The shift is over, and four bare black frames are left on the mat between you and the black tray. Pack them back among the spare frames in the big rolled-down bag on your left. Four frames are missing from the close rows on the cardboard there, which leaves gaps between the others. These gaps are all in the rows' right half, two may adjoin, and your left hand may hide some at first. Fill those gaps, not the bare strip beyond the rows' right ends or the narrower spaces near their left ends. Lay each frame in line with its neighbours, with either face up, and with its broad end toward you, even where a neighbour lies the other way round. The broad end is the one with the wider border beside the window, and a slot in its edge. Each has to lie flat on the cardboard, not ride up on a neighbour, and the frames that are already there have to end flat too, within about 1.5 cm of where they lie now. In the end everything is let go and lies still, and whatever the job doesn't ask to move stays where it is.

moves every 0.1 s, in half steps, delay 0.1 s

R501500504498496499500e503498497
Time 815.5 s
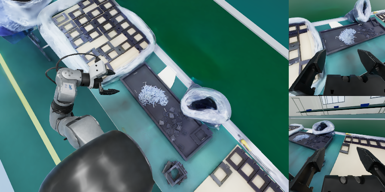C572 R559633202545525586587507452080e500640172 L474637307579558518528491405080e425634268

R501498517493486496500e511494491
R499498535489472490500e525488481
R495498553482456485500e537480472
R486504565476444483500e547470467
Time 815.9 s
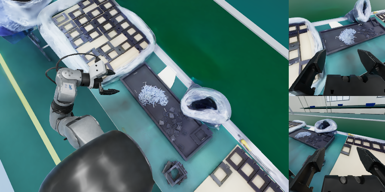C572 R559632207534529590594500465080e503638169 L474637307579558518528491405080e425634268

R476512572472434484500e556462464
R464524568470430488500e560456467
R455536559470428490500e560450472
R449544546468428493500e559444476
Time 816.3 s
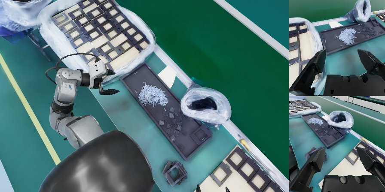C572 R554636219498546589599489508080e513630163 L474637307579558518528491405080e425634268

R446550528467432497500e557442481
R447550512466440499500e551442488
R453548497470448502500e542446493
R460540488476458502500e535454497
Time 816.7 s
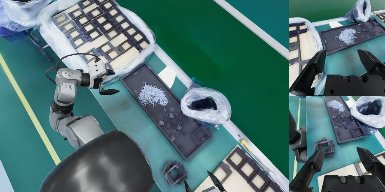C572 R544645221467565568588495547080e522620160 L474637307579558518528491405080e425634268

R471528486482470502500e525464500
R484514490491482501500e515478501
R495504496496492501500e508490501
hold
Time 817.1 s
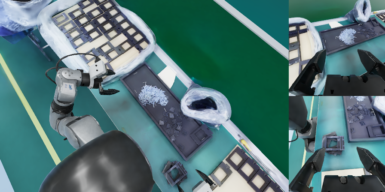C572 R540650219456570557580502560080e526615160 L474637307579558518528491405080e425634268

R506494502
R508494503
R508494503
R506494502
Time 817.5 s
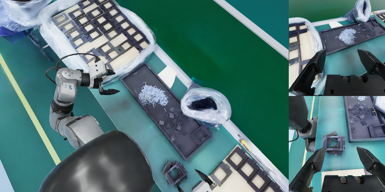C572 R540650219457570556580501560080e526614160 L474637307579558518528491405080e425634268

R504496501
R504496501
hold
hold
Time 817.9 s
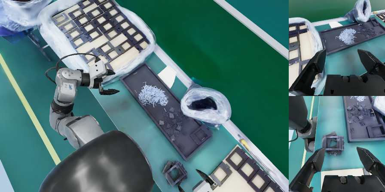C572 R540649220457570557580501559080e526615160 L474637307579558518528491405080e425634268

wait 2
R492512512500500500460
R483522524500500500460
R475538531500498500471
R472550533500498500490
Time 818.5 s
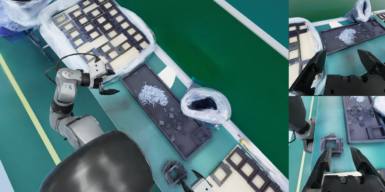C572 R539652223457570558580500559040e527616161 L474637307579558518528491405080e425634268

R478546520e506512508
R487538506e504504506
R494522498
R496512501
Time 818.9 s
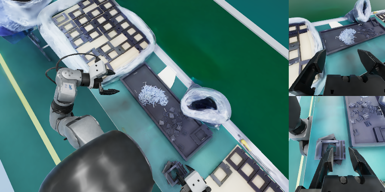C572 R537658225457570557580501560038e528617162 L474637307579558518528491405080e425634268

R496506501500498500473
R496504501500498500473
R497502501500498500485
R497502501500498500488
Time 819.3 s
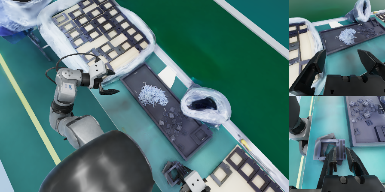C572 R537658225457570557580500560024e528618162 L474637307579558518528491405080e425634268

R497502501500498500488
R498502499500500500488
R498486499
R498470499
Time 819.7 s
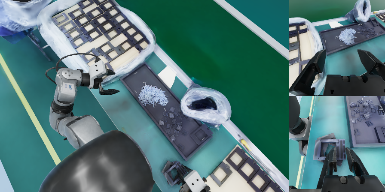C572 R536658225457570557580500560024e528617162 L474637307579558518528491405080e425634268

R490450511
R480438527
R474434533
R473432535
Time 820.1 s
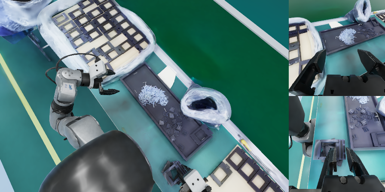C572 R534649229457570557580500560024e530614162 L474637307579558518528491405080e425634268

R482456523
R489480509
R497496501
hold
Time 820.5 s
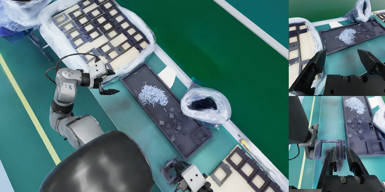C572 R531644231457570557580500560023e532611163 L474637307579558518528491405080e425634268

hold
hold
R503498503e501502503
R506500513505504504490e504512506
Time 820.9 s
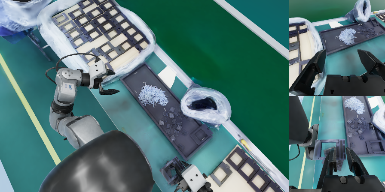C572 R532643232457570558580500560023e532613164 L474637307579558518528491405080e425634268

R507502528511508510490e506526513
R509506543516510516490e509540522
R508508558518510521490e514550532
R501512572519508525490e518556546
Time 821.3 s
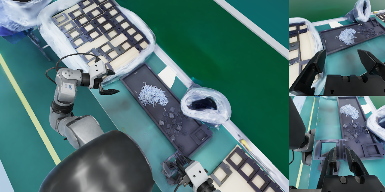C572 R533643241454558568583500556023e535619169 L474637307579558518528491405080e425634268

R490516585518504527490e522558560
R474518597516496529490e525556576
R456520605512488527490e527550594
R434522608505480523490e527540606
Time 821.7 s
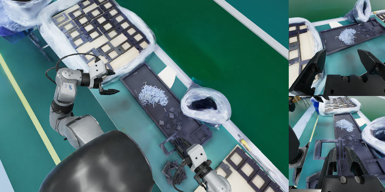C572 R530644257446542573582506558023e538627181 L474637307579558518528491405080e425634268

R413522608499470516490e525526618
R394524601494464506490e520510627
R382530587489460494490e511496628
R376538568486458485490e502484625
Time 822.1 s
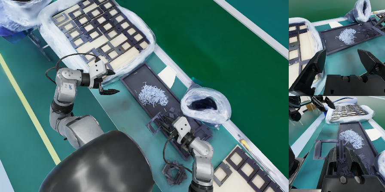C572 R513646276429538560568511573023e542630202 L474637307579558518528491405080e425634268

R381544551486456474490e492474618
R395550534486458466490e484466609
R413554519488464460490e479464592
R434554509490470461490e476464576
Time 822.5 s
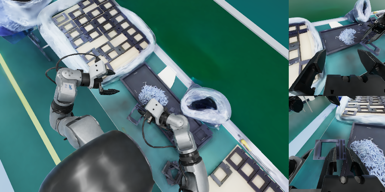C572 R493652284425554538549507587024e540626222 L474637307579558518528491405080e425634268

R451546507495474465490e477468562
R469536504498480470490e480474546
R482522502501486479490e486482529
R491508501502492488490e493490515
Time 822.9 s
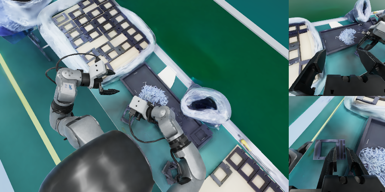C572 R486659285431568526538502592024e537621231 L474637307579558518528491405080e425634268

R495500503502496494490
R496496505
R498496506
R496494505
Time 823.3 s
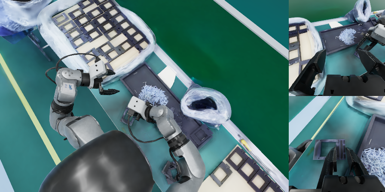C572 R487660285432569526538503592024e537621232 L474637307579558518528491405080e425634268

R497494503
R495496503
R496496501
hold
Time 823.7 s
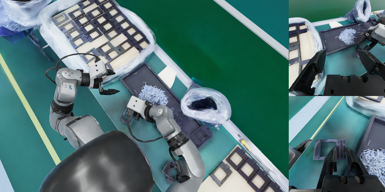C572 R486659285433569526537501593024e536620232 L474637307579558518528491405080e425634268

hold
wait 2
R500522500
R500540500
R502538501
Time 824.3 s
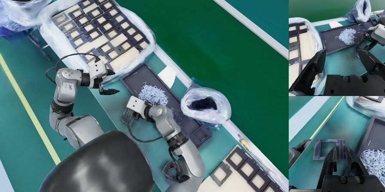C572 R486662285433569526537501593024e536621232 L474637307579558518528491405080e425634268

R502522501
R501508498
R499504497499500502514
R499504497499500502510
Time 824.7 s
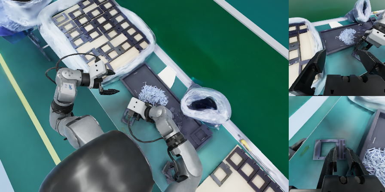C572 R486664285433569526537500593026e535623232 L474637307579558518528491405080e425634268

R499502497499500502506
hold
hold
hold
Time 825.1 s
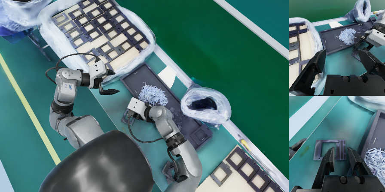C572 R486664285433569526537501593033e536622232 L474637307579558518528491405080e425634268

R498486499
R500470500
R499452502
R497444501
R496460499
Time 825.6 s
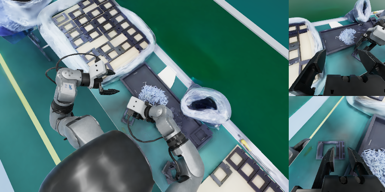C572 R486658285433569527537500593033e536620232 L474637307579558518528491405080e425634268

R498480499
R500492500
R501494503
R499494502
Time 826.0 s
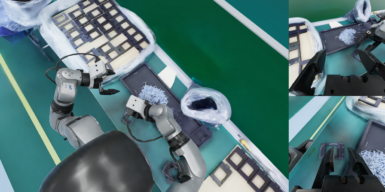C572 R486656285433569526537500593033e537619232 L474637307579558518528491405080e425634268

R501494503
R499496502
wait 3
R504498499501500503500e504502495
R514492496502504507500e510510482
R532484492504510514500e520520465
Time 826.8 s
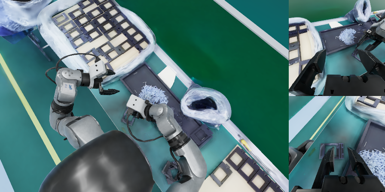C572 R488655285431567528539501592033e539620229 L474637307579558518528491405080e425634268

R552476484506514519500e528528442
R574472474511520518500e531534422
R591472461513524517500e529534402
R605476445514526509500e522530385
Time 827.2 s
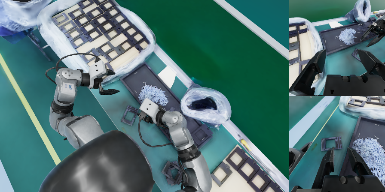C572 R500653280429559539550504586033e542624217 L474637307579558518528491405080e425634268

R614484425511526499500e513522374
R616490402509524486500e501510365
R608496382502520475500e492494362
R594498367493514464500e484474368
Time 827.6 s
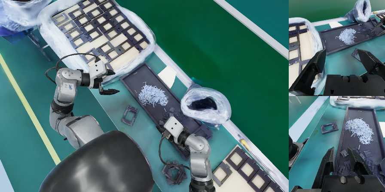C572 R521652263439560552565501576033e544626194 L474637307579558518528491405080e425634268

R575500359483506456500e475458380
R557498357474498453500e472444395
R540496364467490453500e473436413
R527492376464484456500e474432432
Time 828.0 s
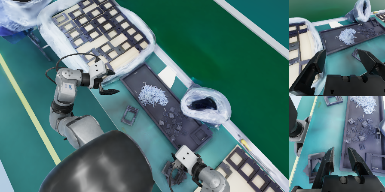C572 R533653237459581542566495575033e540618174 L474637307579558518528491405080e425634268

R516492391463482460500e477434450
R509492410465480467500e482442466
R504492432472482476500e488454479
R502496456482488485500e491472489
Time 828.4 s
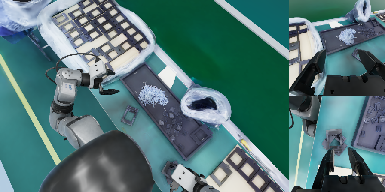C572 R535651220474595520557498582033e537608166 L474637307579558518528491405080e425634268

R501500477490494492500e496486494
R504502489495500496500
R501504490
R501506490
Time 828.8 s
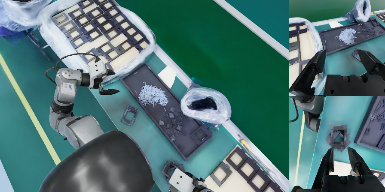C572 R535650219477596517554498584033e536606165 L474637307579558518528491405080e425634268

R501506490494502500500
R501508490493502502500
R501506492
R499504496
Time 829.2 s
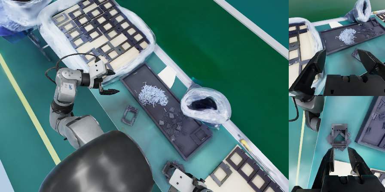C572 R535651218477596515555500584033e536606165 L474637307579558518528491405080e425634268

hold
hold
hold
hold
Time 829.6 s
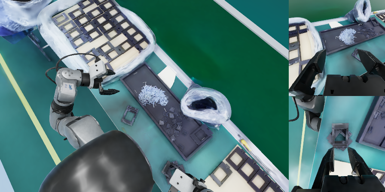C572 R535651217477596515555501583033e536606165 L474637307579558518528491405080e424633268

hold
L500502500501502503500e498498499
L500506500504506508500e494492500
L501512498508514515500e487482502
L503520499511522523500e480472502
L506526494514528526500e476462502
L510530491514534526500e474456502
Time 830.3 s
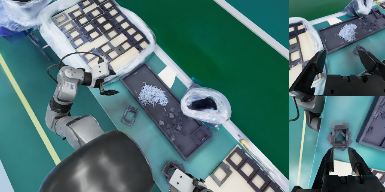C572 R535651218477596515555501584033e536606165 L474641307573567514519500402080e422629268

L514532484513540523500e475450504
L520534479513544519500e478446507
L523534470508544513500e480444508
L526534460504544506500e485442512
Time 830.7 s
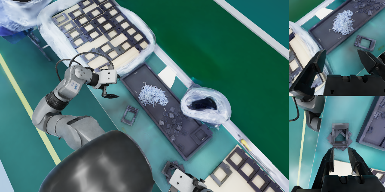C572 R535651218477596515555501584033e536606165 L476647303563577502493508401080e418619269

L528532455498540499500e489444513
L527528450494536494500e495448515
L526522450491528490500e499452516
L521518450487520487500e502458513
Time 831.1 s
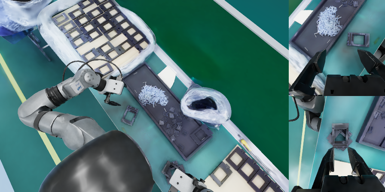C572 R535651218477596515555501584033e536606165 L480654294561578485470505405080e416610272

L520512454487514487500e504464514
L517506463487508487500e504472512
L514502471489506488500e503480510
L510500484492502491500e503488505
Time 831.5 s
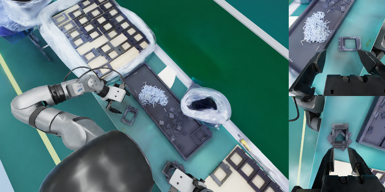C572 R535651218477596515555501584033e536606165 L482656287563573475462500407080e416604274

L504498493496500494500e501494503
hold
hold
hold
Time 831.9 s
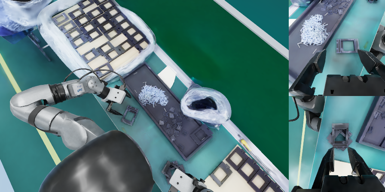C572 R535651218477596515555501584033e536606165 L483656286565572473462500408080e417603275

hold
L509506499497498495460
L516514495496498492460
L520518492496500492472
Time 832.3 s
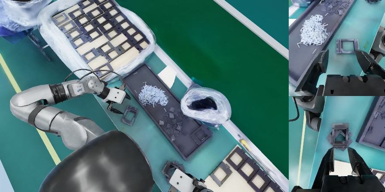C572 R535651218477596515555501584033e536606165 L484657286566570473463499407047e417604275

L517522493498500493491
L515528492498502493500
L513532492498502493500
L511530491
